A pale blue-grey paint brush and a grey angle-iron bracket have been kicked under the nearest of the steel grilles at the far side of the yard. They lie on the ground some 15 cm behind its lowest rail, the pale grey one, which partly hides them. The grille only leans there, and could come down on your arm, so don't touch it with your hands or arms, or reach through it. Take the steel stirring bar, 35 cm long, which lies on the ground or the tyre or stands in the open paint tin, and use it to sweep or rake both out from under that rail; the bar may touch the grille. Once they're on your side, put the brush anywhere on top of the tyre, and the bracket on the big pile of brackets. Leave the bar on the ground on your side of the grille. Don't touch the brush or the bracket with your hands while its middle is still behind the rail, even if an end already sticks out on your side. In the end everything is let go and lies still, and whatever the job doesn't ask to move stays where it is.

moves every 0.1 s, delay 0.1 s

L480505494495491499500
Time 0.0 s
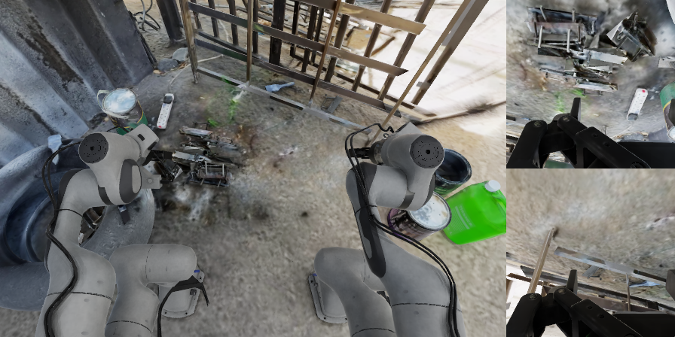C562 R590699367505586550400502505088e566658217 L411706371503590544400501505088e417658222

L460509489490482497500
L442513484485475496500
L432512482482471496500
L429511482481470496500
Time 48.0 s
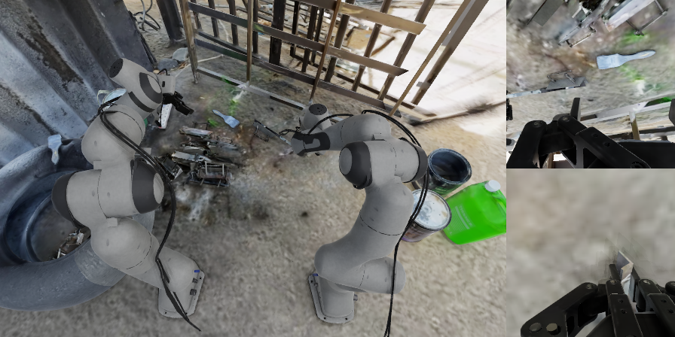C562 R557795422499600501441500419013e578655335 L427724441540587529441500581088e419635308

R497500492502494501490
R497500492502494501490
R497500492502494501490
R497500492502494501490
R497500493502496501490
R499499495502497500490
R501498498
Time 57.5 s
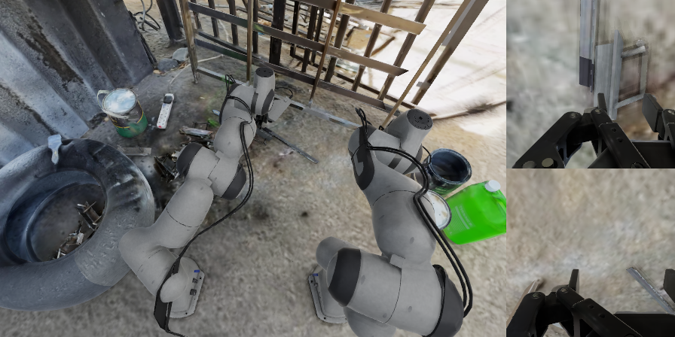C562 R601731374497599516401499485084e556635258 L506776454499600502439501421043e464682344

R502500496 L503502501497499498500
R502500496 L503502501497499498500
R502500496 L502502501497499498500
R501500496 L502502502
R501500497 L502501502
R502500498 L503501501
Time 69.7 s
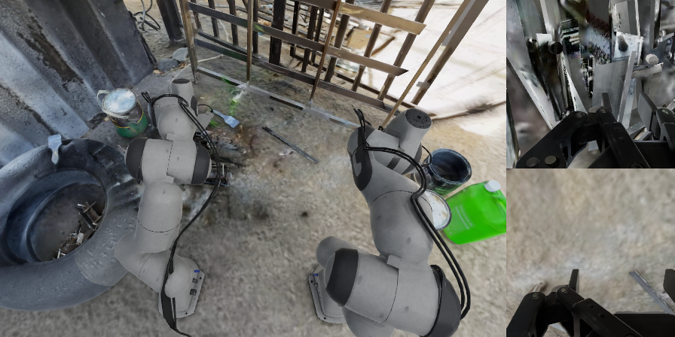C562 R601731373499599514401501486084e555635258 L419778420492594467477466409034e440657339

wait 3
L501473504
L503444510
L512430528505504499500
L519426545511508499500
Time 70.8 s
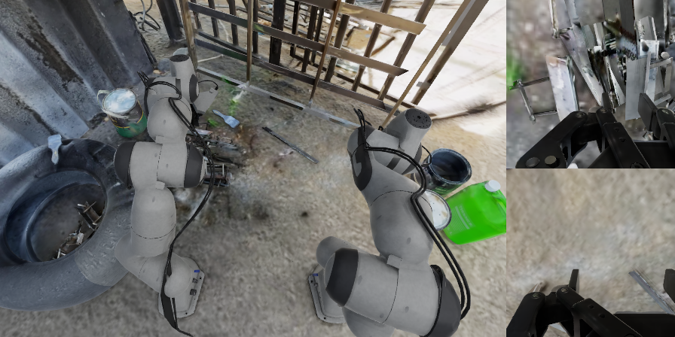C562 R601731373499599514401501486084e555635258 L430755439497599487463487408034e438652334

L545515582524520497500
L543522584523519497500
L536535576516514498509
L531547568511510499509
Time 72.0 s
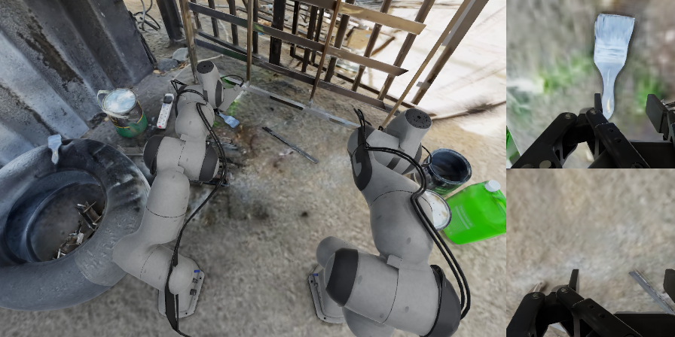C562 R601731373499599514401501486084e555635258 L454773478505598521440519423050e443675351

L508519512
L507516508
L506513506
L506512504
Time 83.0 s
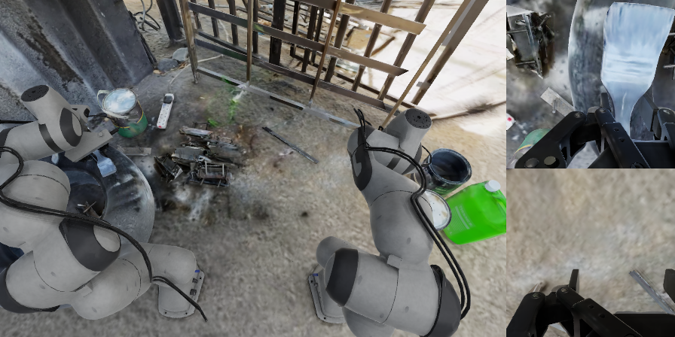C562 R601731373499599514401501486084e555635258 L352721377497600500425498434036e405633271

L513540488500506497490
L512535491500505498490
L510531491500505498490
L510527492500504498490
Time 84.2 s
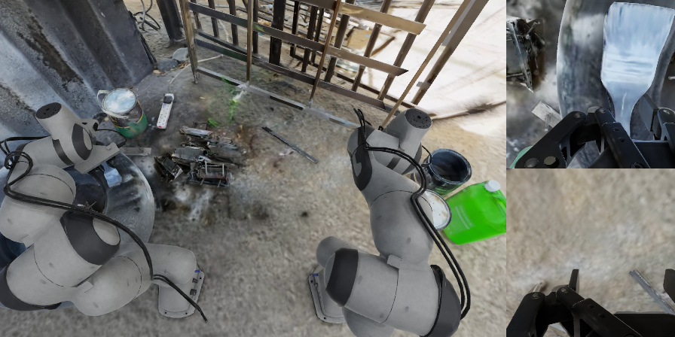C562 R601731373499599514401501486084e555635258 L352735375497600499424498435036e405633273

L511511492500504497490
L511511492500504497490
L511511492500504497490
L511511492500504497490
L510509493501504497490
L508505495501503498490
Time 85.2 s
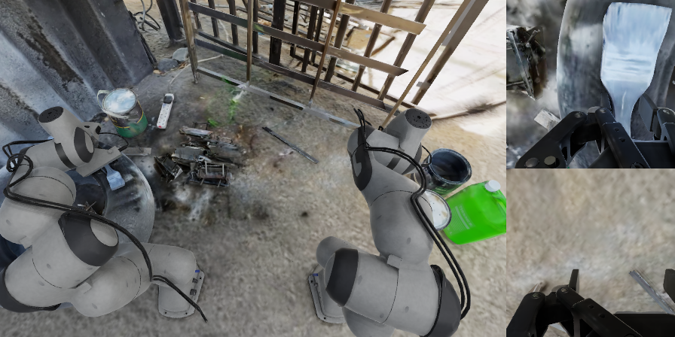C562 R601731373499599514401501486084e555635258 L354738373499600499422499438036e404633272

L505499497
L504499497
L504499497
L504499497
L504499497
L504499497
L504499498
L503499498
L502499499
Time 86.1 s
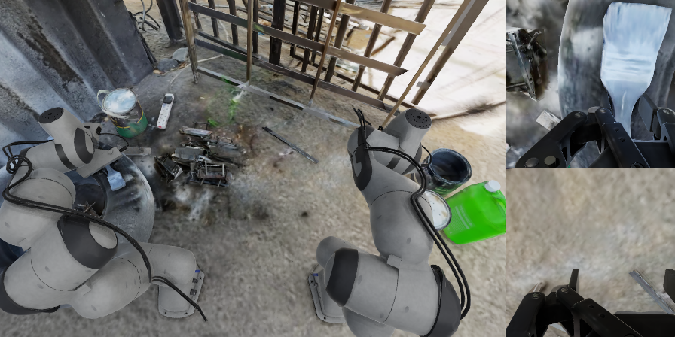C562 R601731373499599514401501486084e555635258 L354738373500600500421499438036e404633271

hold
hold
hold
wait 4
L500499499500500500520
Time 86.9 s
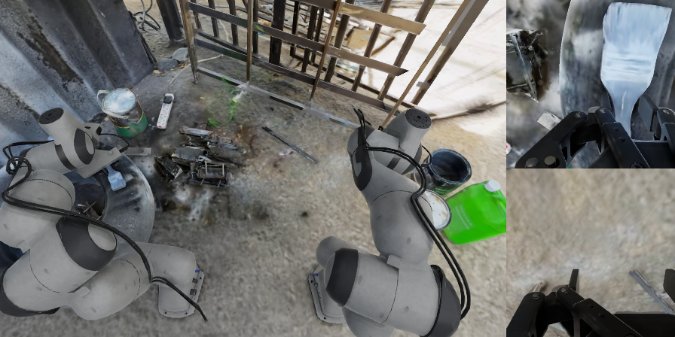C562 R601731373499599514401501486084e555635258 L355738373500600500421500439036e404633270

L500499499500500500520
L500499499500499500520
L500500499500499500514
L500500499499499500505
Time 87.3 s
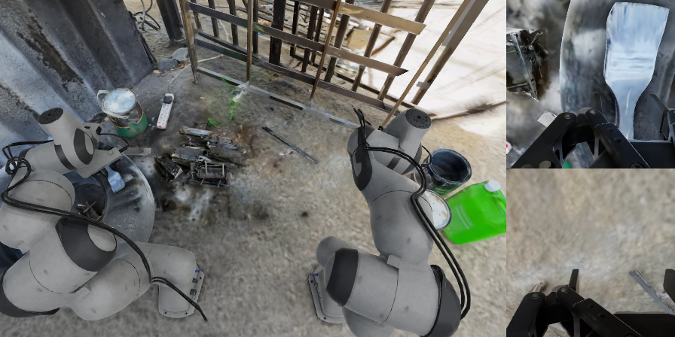C562 R601731373499599514401501486084e555635258 L355737373500600500421500439053e404633270

hold
hold
hold
hold
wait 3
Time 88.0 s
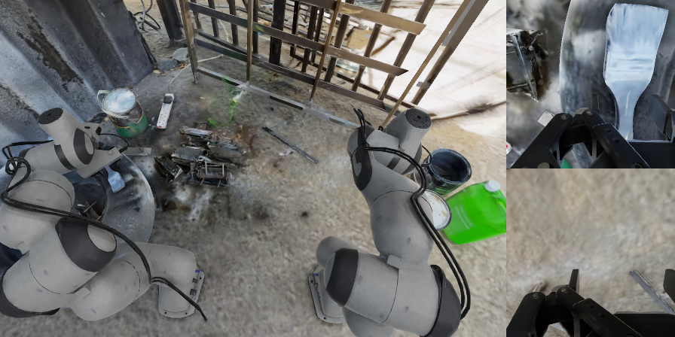C562 R601731373499599514401501486084e555635258 L355737373500600500421500439055e404633270

L499479500
L499457501
L499443502
L500438502
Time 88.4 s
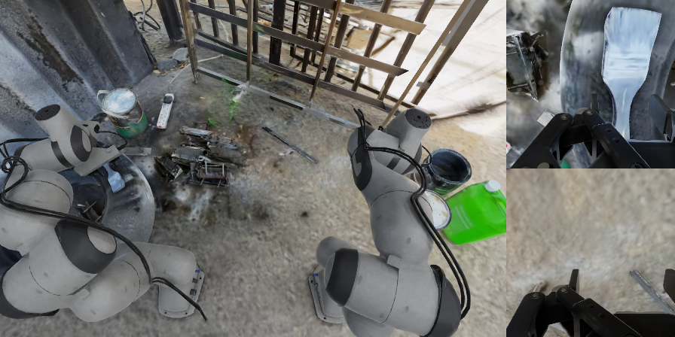C562 R601731373499599514401501486084e555635258 L355732372500600498421499438055e404634269

L500446500
L500454500
L500464500
L500470501
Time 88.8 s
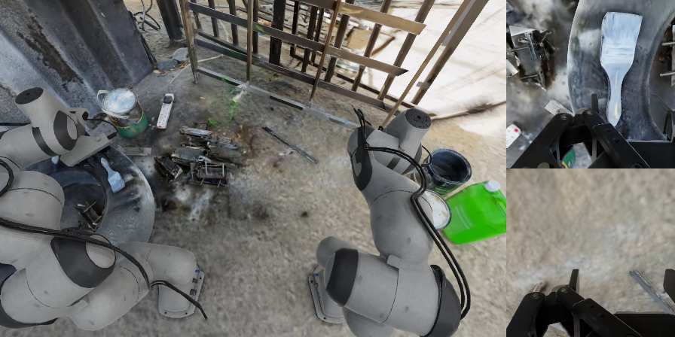C562 R601731373499599514401501486084e555635258 L355716373500600499421500438055e404634265

L500475501
L501478502
L501485502
L502491502
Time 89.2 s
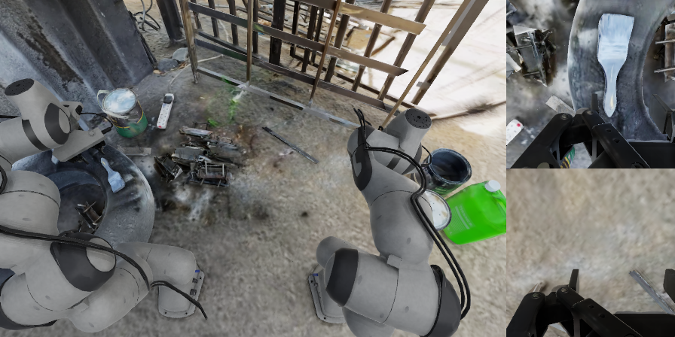C562 R601731373499599514401501486084e555635258 L354709372500600499422499438055e404635264

L502495502
L502497502
L502497503
L502497503
L502497503
L503498503
L503498503
L502498502
L502498502
L502498502
L502499502
L502499502
L502499502
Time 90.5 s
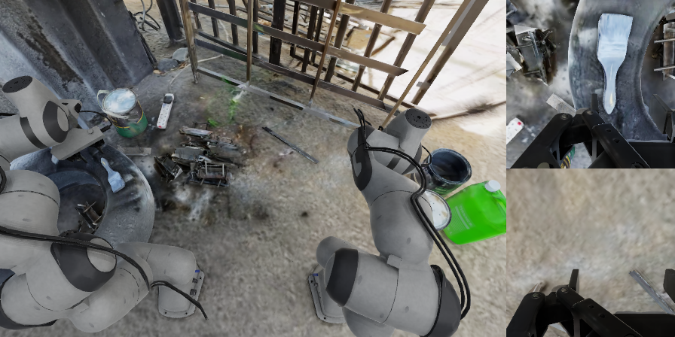C562 R601731373499599514401501486084e555635258 L354707372499600499421499438055e404635264

L502499502
L502500502
L501500502
hold
hold
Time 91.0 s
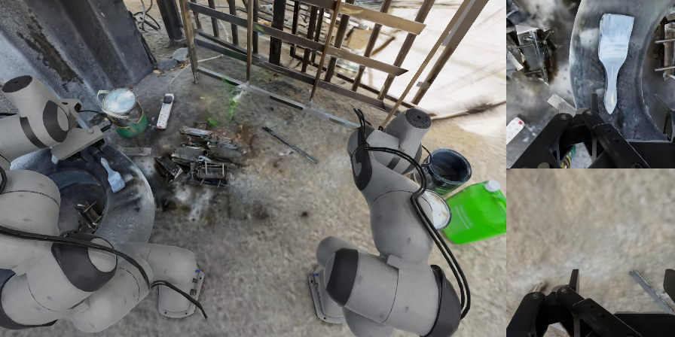C562 R601731373499599514401501486084e555635258 L355707373499600499422499438055e405634264

hold
hold
hold
hold
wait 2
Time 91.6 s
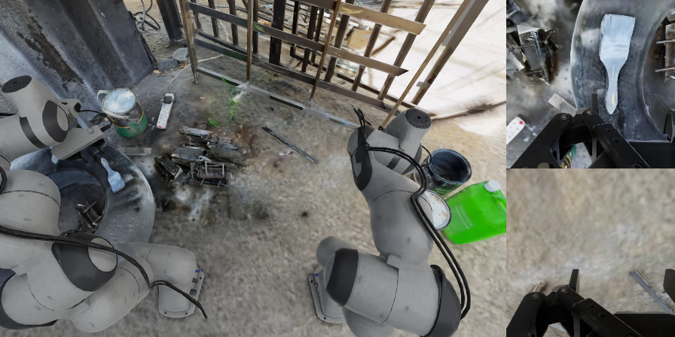C562 R601731373499599514401501486084e555635258 L355707373500600499422500438055e405634264

hold
hold
hold
hold
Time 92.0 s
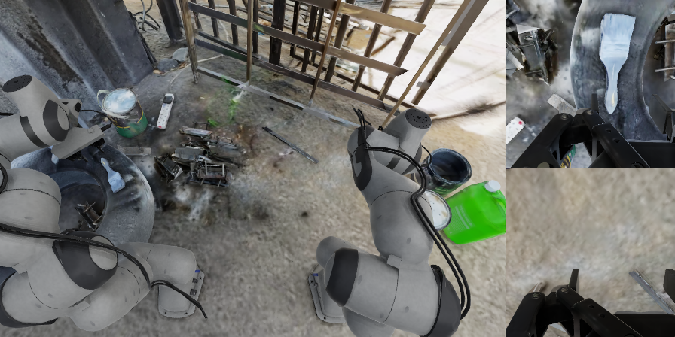C562 R601731373499599514401501486084e555635258 L355707373500600499422499438055e405634264

hold
hold
hold
hold
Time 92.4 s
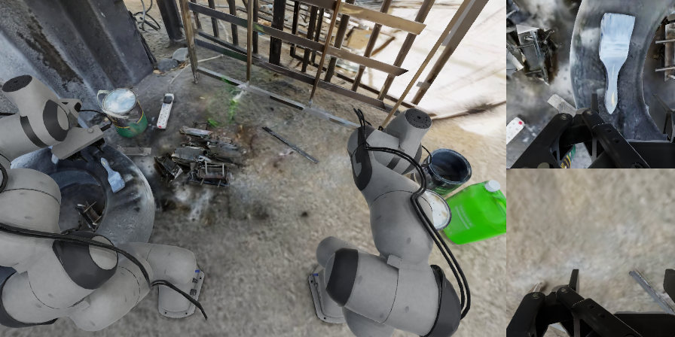C562 R601731373499599514401501486084e555635258 L355707373500600499422499438055e405634265

done
